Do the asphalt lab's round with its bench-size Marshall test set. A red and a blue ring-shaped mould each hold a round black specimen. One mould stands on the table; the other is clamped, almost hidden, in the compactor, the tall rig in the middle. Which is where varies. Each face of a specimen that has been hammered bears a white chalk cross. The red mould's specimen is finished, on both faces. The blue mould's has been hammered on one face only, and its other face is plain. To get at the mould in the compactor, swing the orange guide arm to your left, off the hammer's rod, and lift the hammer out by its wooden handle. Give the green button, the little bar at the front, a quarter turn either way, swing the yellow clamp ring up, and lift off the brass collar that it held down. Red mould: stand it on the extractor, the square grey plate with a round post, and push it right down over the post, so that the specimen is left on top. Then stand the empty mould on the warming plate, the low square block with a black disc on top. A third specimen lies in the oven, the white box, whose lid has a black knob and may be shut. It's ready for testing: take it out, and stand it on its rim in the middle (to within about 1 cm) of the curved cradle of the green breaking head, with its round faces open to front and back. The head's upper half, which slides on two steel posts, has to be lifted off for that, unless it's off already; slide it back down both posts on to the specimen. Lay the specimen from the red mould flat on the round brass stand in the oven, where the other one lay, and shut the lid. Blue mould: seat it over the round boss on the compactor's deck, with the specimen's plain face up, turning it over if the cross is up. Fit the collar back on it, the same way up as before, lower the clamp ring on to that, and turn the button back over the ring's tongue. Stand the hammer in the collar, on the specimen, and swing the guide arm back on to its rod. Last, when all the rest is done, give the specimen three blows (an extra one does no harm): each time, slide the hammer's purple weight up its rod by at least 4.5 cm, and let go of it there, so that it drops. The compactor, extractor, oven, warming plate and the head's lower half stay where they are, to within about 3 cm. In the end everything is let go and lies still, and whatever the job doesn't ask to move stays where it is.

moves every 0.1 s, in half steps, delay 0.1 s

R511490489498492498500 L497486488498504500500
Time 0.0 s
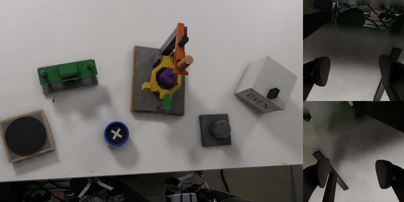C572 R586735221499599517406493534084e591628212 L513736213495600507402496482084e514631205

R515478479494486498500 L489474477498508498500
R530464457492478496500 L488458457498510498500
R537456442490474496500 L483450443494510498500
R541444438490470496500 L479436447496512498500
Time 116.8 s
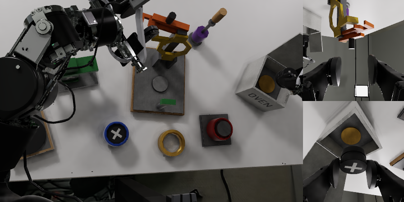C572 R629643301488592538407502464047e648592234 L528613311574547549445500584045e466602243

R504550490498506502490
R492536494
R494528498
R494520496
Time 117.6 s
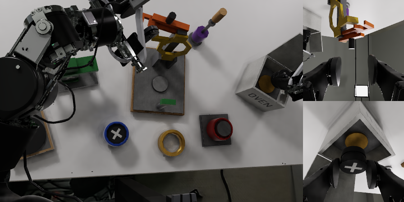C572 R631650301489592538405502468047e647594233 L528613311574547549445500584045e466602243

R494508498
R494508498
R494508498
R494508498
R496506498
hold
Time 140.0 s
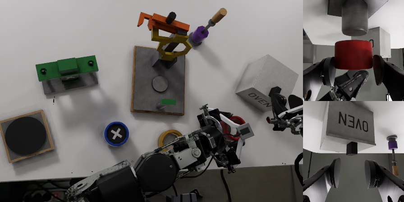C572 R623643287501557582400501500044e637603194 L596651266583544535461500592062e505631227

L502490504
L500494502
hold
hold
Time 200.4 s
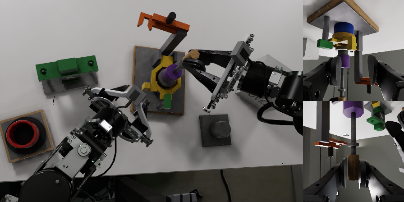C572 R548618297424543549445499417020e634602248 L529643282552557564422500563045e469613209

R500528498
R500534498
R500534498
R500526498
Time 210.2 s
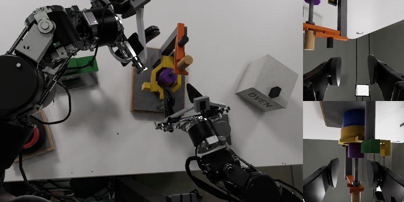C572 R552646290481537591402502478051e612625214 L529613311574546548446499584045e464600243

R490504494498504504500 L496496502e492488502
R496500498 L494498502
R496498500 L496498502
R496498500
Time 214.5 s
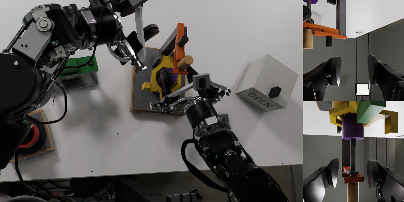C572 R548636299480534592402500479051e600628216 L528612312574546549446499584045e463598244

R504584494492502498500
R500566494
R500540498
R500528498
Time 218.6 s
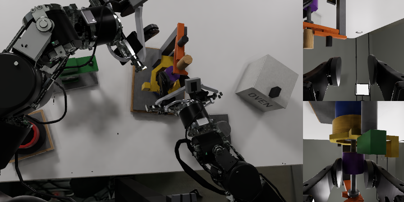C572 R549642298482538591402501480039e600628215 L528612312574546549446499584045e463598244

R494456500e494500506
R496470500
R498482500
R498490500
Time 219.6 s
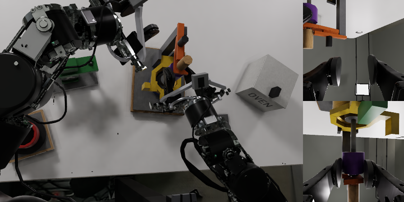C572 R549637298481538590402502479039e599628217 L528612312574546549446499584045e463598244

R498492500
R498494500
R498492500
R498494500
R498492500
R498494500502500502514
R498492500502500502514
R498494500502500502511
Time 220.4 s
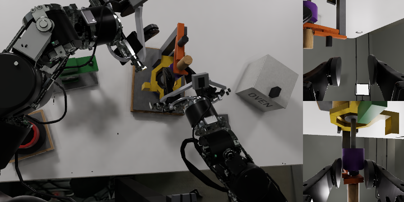C572 R549636298481538591402501479050e599628217 L528612312574546549446499584045e463598244

hold
hold
hold
hold
hold
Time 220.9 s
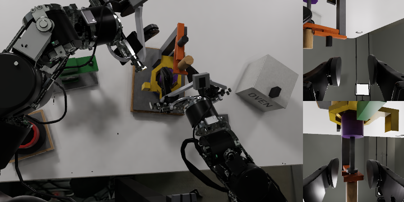C572 R549636298481537591402501479051e600628216 L528612312574546549446499584045e463598244

hold
R510502468496500498500
R519502439494502496500
R522524457492470496500
R525548489490438494500
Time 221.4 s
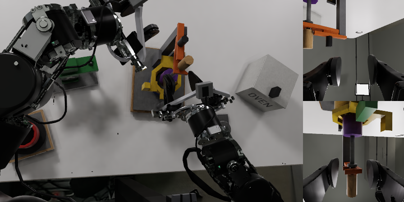C572 R548637290472540587404498471051e606626215 L528612312574546549446499584045e463598244

R565538527497428486500
R586520544499428486500
R598504547501438486519
R598496547503446488519
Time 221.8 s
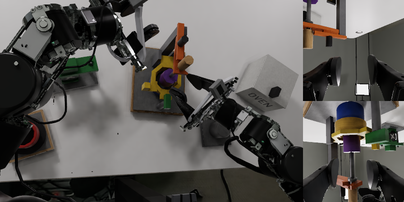C572 R557643292433545560433498426059e627616224 L528612312574546549446499584045e463598244

R576498538502460490511
R560502535500476490500
R537500524500486494500
R525500517500492496500
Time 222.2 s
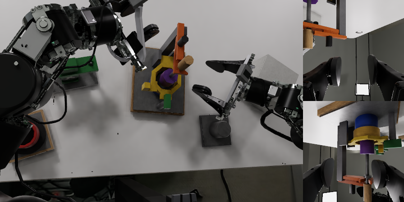C572 R568643297424547544450500413069e637607233 L528612312574546549446499584045e463598244

R514500509e515478517
R508500504e513480513
R508500504
R508498506
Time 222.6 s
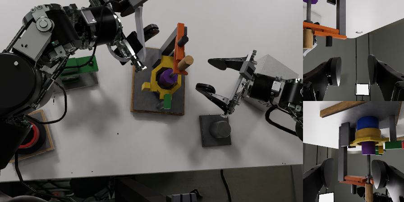C572 R568643297423548542453500412069e638605235 L528612312574546549446499584045e463598244

R506500504
R506500502
R506500502
R506500502
R506500502
R506500502
R504500502
hold
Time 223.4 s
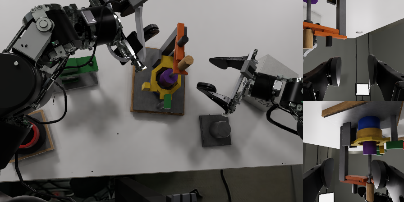C572 R569643298423548542452501412069e638605235 L528612312574546549446499584045e463598244

hold
hold
hold
hold
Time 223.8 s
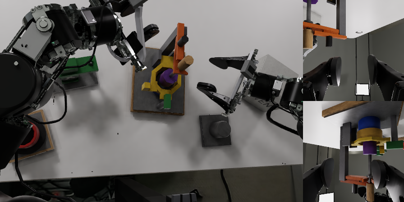C572 R569643298423548542452501412069e638605235 L528612312574546549446499584045e463598244

hold
hold
hold
hold
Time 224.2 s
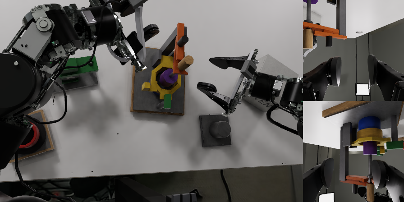C572 R569643298423548542452501412069e638605235 L528612312574546549446499584045e463598244

hold
hold
hold
hold
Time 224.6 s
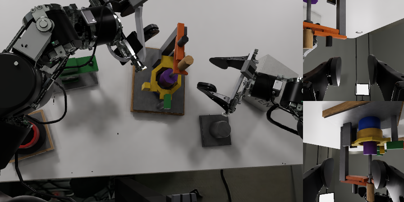C572 R569643298423548542452501412069e638605235 L528612312574546549446499584045e463598244

done
